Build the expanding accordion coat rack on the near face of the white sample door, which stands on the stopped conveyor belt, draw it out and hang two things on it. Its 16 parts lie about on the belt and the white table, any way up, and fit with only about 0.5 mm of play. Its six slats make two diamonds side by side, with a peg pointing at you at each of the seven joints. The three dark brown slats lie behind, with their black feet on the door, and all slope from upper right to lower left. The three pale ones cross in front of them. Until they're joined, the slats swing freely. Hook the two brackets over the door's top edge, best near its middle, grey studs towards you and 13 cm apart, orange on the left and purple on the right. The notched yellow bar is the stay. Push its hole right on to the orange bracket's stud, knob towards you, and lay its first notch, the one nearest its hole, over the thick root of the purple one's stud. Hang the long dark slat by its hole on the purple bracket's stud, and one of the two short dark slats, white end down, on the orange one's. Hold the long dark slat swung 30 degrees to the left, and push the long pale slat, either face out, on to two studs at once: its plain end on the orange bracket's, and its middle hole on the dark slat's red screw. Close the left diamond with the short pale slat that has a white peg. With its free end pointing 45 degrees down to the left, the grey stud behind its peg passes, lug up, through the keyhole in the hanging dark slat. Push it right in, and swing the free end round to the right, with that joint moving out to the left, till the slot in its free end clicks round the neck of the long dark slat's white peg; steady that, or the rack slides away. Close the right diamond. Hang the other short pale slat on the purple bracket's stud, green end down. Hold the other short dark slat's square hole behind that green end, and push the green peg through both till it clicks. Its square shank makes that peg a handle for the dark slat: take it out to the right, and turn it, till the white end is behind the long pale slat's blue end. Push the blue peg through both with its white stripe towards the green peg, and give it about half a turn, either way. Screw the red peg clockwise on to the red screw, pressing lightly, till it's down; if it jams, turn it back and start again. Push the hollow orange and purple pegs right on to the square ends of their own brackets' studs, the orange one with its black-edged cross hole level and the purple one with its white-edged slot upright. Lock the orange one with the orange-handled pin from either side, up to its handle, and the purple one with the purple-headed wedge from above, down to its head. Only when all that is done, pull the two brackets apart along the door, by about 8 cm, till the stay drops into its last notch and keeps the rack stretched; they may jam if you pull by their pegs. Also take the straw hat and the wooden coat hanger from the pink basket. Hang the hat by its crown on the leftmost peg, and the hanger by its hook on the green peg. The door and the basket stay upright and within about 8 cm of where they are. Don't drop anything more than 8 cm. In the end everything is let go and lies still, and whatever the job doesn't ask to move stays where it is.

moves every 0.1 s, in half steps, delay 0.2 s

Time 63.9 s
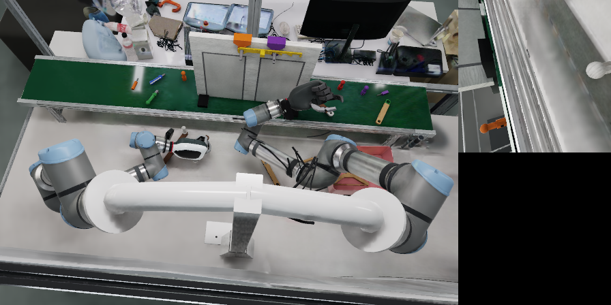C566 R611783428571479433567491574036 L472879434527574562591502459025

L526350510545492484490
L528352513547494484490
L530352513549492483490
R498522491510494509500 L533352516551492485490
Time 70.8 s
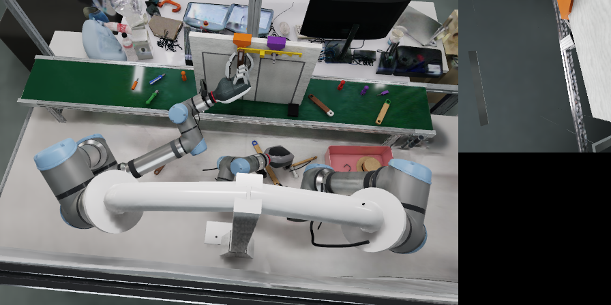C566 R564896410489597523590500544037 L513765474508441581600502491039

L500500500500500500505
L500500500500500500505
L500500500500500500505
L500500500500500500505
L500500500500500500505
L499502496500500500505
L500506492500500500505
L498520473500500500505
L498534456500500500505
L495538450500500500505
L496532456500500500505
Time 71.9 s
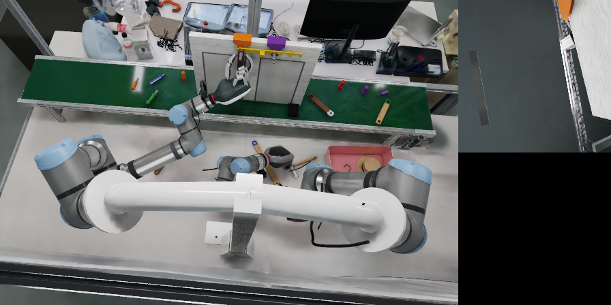C566 R564896410489597523590500544037 L512768470508441580600502491039

L498518473500500500505
L499508487500500500505
L500502498500500500505
L500502498500500500505
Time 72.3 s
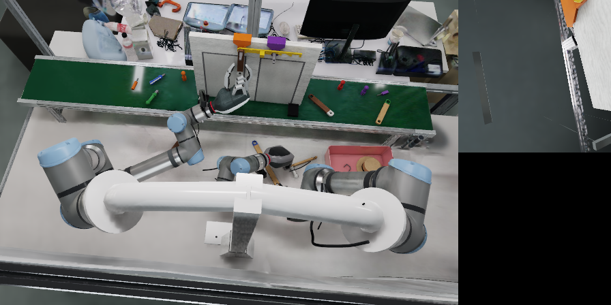C566 R564896410489597523590500544037 L512772465508441580600502492039

L500502498500500500505
R486502499 L500502498500500500505
R470504495 L500502498500500500505
R445510491 L500500498500500500505
R431512488 L500500498500500500505
R443520491 L500500498500500500505
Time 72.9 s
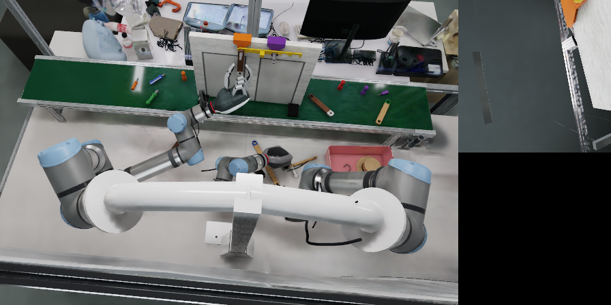C566 R560897409489597523590500544037 L512772465508441580600502492039

R464524496 L500502500500500500505
R485522501 L500500500500500500505
R491516502 L500500500500500500505
R496506501 L500500500500500500505
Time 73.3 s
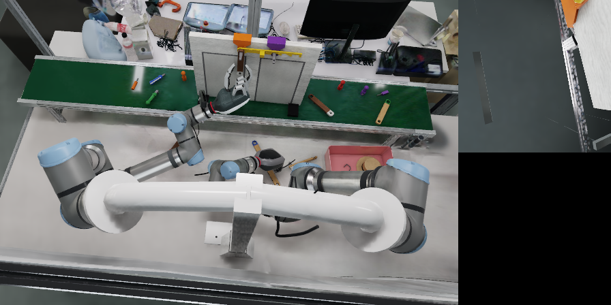C566 R553901408489597523590500544037 L512772465508441580600502492040

R496502501 L500500500500500500505
R496498501 L500500500500500500505
L500500500500500500505
L500500500500500500505
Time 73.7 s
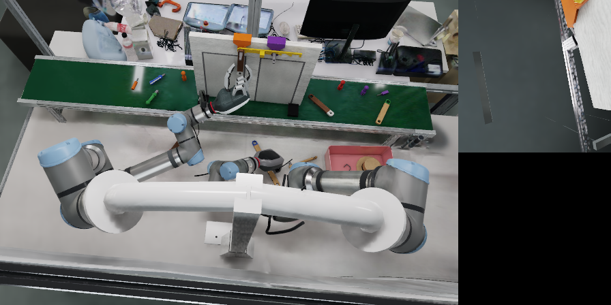C566 R553902408489597523590500544037 L512772465508441580600502492040

L500500500500500500505
L500500500500500500505
R498500501501500502488 L500500500500500500505
R500500500501500502488 L500500500500500500505
R502504500 L500500500500500500505
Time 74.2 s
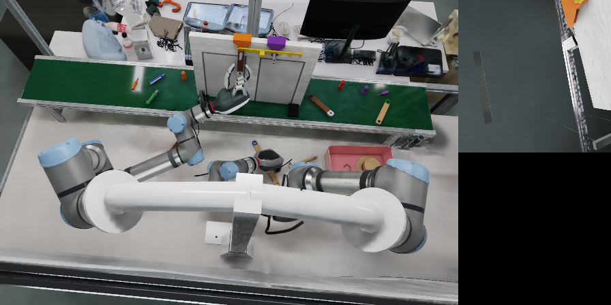C566 R552902408489597523590500544037 L512772465508441580600502492040

R505508497 L500500500500500500505
R502508499 L500500500500500500505
R496506499 L500500500500500500505
R498504501 L500500500500500500505
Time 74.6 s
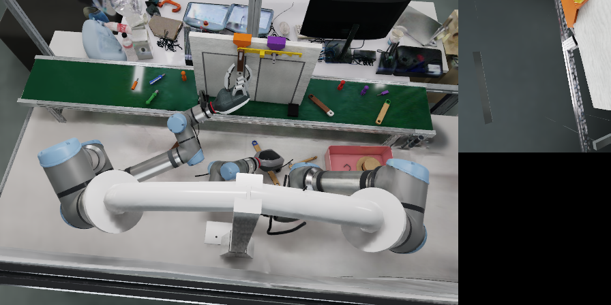C566 R553903408488596524590500544030 L512772465508441580600502492040

R498506501 L500500500500500500505
R498506501 L500500500500500500505
R498506501 L500500500500500500505
R498506501 L500500500500500500505
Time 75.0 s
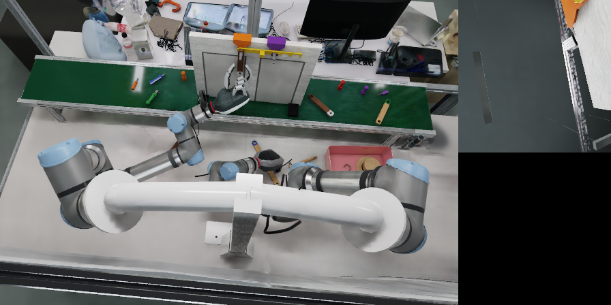C566 R553903408489597524590500544030 L512772465508441580600502492040

R498506501 L500500500500500500505
R498506501 L500500500500500500505
R498506501 L500500500500500500505
R498506501 L500500500500500500505
R498506501 L500500500500500500505
R498506501 L500500500500500500505
R498506501 L500500500500500500505
R498506501 L500500500500500500505
R498506501 L500500500500500500505
R498506501 L500500500500500500505
R498506501500500502472 L500500500500500500505
R498506501500500502472 L500500500500500500505
R500502498500500500481 L500500500500500500505
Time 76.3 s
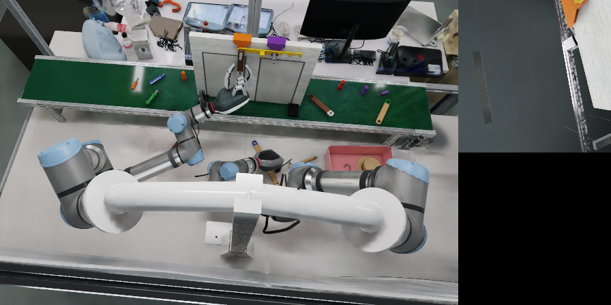C566 R553903408488596524590500544025 L512772465508441580600502492040

R500502498500500500481 L500500500500500500505
R500502498500500500481 L500500500500500500505
L500500500500500500505
L500500500500500500505
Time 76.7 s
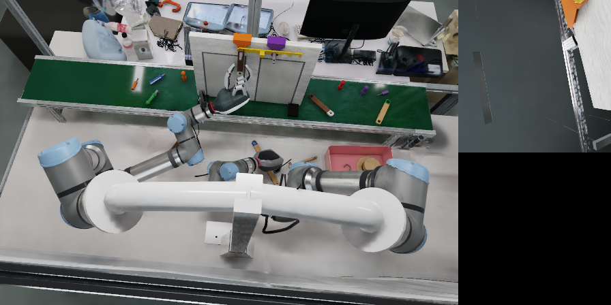C566 R552903408488596524590500544025 L512772465508441580600502492040

L500500500500500500505
L500500500500500500505
R502502499500500500514 L500500500500500500505
R502502499500500500510 L500500500500500500505
R502502499500500500510 L500500500500500500505
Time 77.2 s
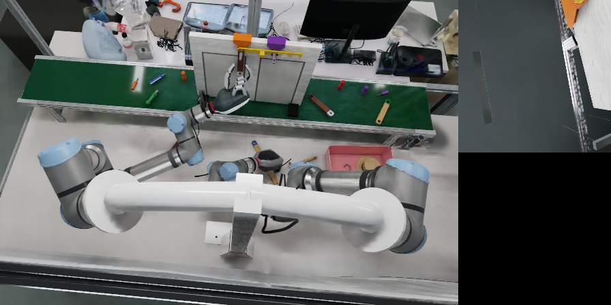C566 R552903408489596524590500544025 L512772465508441580600502492040

R502504499 L500500500500500500505
R500504498 L500500500500500500505
R500504498 L500500500500500500505
R502504499 L500500500500500500505
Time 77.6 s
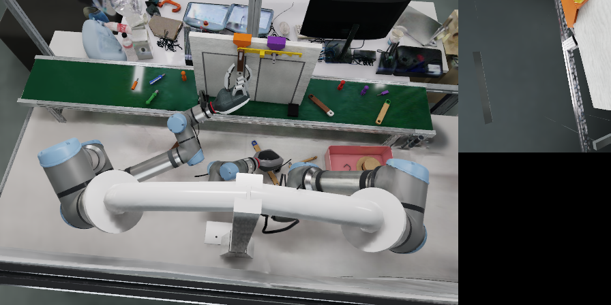C566 R552903408489596524590500544025 L512772465508441580600502492040

R502504499 L500500500500500500505
R502504499 L500500500500500500505
R500504498 L500500500500500500505
R500504498 L500500500500500500505
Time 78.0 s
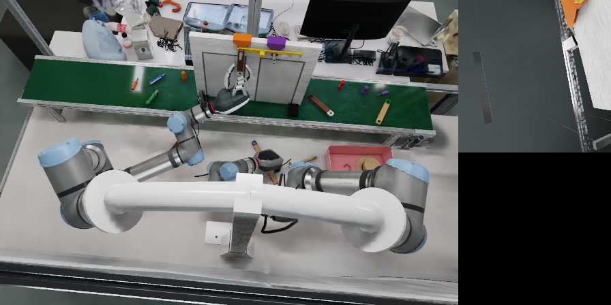C566 R552903408489597524590500544025 L512772465508441580600502492040

R500504498 L500500500500500500505
R502504499 L500500500500500500505
R502504499 L500500500500500500505
R500504498 L500500500500500500505
R500504498 L500500500500500500505
R502504499 L500500500500500500505
R500504498 L500500500500500500505
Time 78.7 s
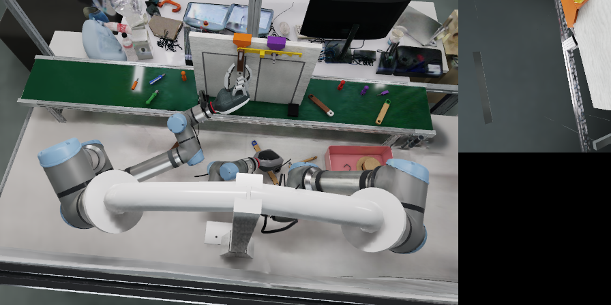C566 R552903408489597524590500544025 L512772465508441580600502492040

R500504498500500502473 L500500500500500500505
R502504499500500500473 L500500500500500500505
R502504499500500500481 L500500500500500500505
R502504499500502500481 L500500500500500500505
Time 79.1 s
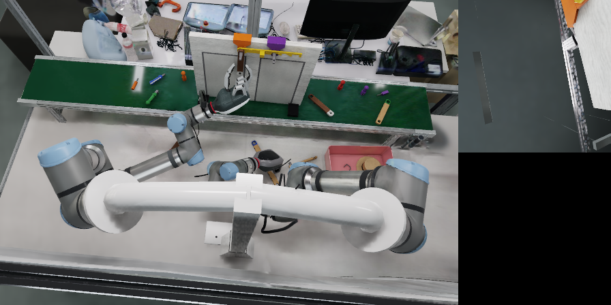C566 R552903408488596524590500544025 L512772465508441580600502492040

R502504499500502500481 L500500500500500500505
R502504499 L500500500500500500505
L500500500500500500505
R502504499
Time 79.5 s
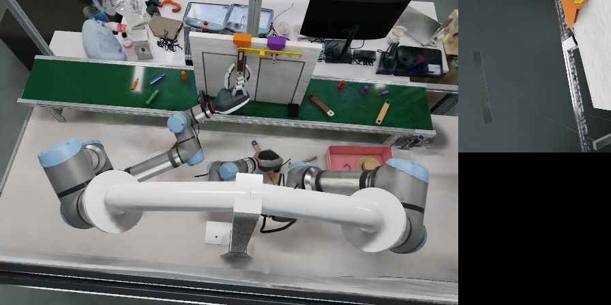C566 R552903408489597524590500543025 L512772465508441580600502492040

R502504499
R502504499
R502504499
R502504499
R502504499
R502504499
R502504499
R502504499
R502504499
R502504499
R502494499
R502484499
R502464499
R501450502
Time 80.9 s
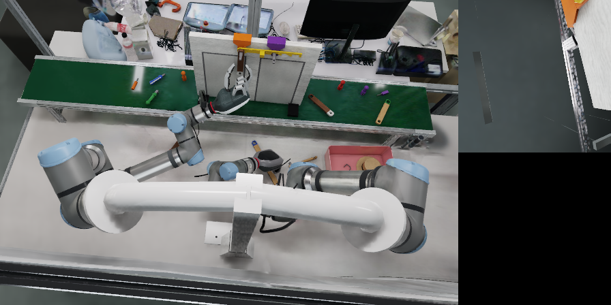C566 R552903408489596524590500543025 L512772465508441580600502492040

R503452503
R504464501
R504482501
R504490501
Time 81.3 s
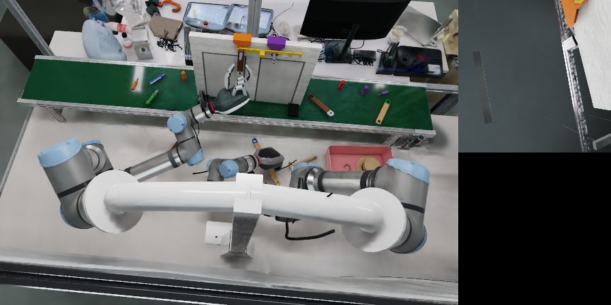C566 R552895408489596524590500543025 L512772465508441580600502492040

R503498503
hold
hold
hold
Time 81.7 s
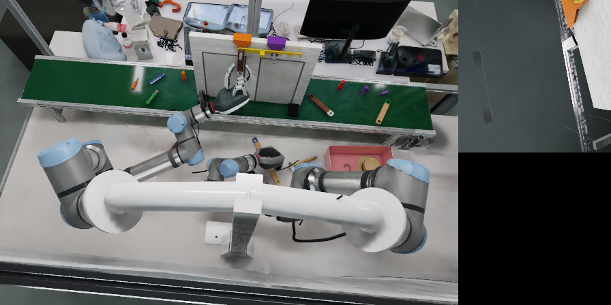C566 R553894408489597524590500543025 L512772465508441580600502492040

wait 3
R504484509492490500490 L500500500500500500496
R508470516485480503490
R530438532471458501490
R547418538465444500490
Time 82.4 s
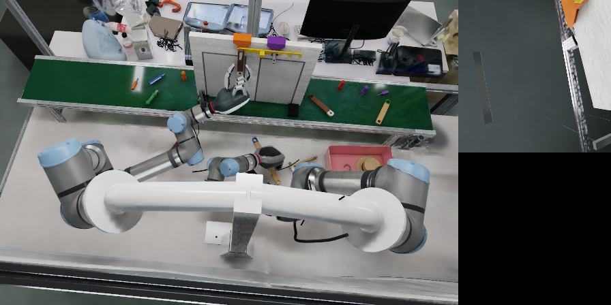C566 R553891409487597519588502548025 L512772465508441580600502492041

R566396542464430496490 L491516488494500490500
R573392538468426495490 L479532475488498483500
R578388537474422490490 L447558453476494462500
R575386538478418489490 L421572441467488449500
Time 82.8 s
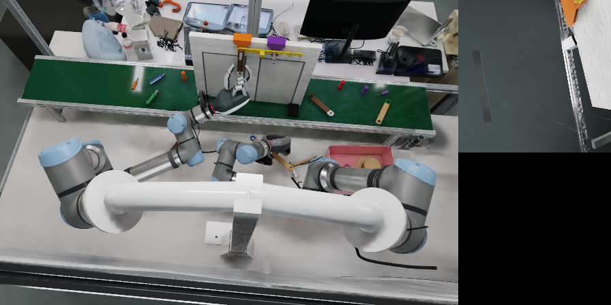C566 R562874416486599493563515576025 L510774463505443582600497492041

R569388541487414485490 L392584444455484436500
R564388544492412484490 L383582456450482433500
R557394546499408477490 L385586483442478433500
R555394548504408474490 L394594498436478438500
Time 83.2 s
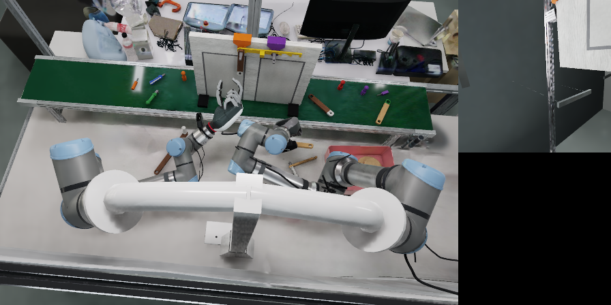C566 R574854423502598479518520596025 L494788454481468593592462506041

R552402543513408472490 L418602516429480444500
R552404539517410471490 L435606522427482450500
R554410531524410467490 L455592524432484457500
R555408527529412464490 L459578519440486465500
